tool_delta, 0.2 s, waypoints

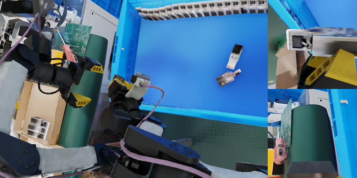R -407 664 127, -50 33 80, 39 91 -13, 24. L -460 593 113, 35 93 -12, 54 -10 83, 94. Camera 882, -47 87 14, 88 47 0

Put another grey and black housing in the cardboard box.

R502490497502499500486 L496504504499500500501
